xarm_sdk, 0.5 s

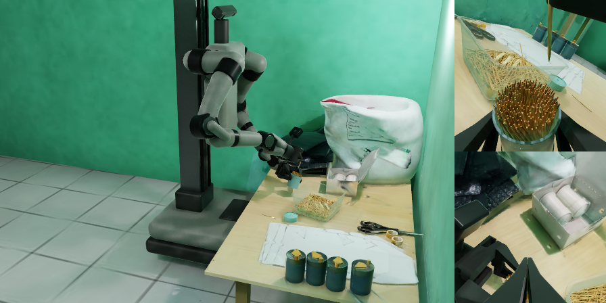R 366 41 162, 43 74 -52, 87 -48 3, 1. L 350 34 68, 56 -83 -5, -75 -53 40, 48. Base. Camera 688 -1746 848, -32 88 -34, 94 34 0
right.set_servo_cartesian([365.8, 40.6, 161.7, 176.5, -58.5, 64.0])
right.set_gripper_position(6)
left.set_servo_cartesian([349.5, 34.0, 68.3, 96.7, -66.3, 28.0])
left.set_gripper_position(453)
base.move(0.0, 0.0, 0.0)

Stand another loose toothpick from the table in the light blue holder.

right.set_servo_cartesian([364.5, 50.6, 154.2, 179.6, -63.5, 58.3])
right.set_gripper_position(0)
left.set_servo_cartesian([349.5, 33.9, 68.0, 96.8, -66.3, 28.0])
left.set_gripper_position(390)
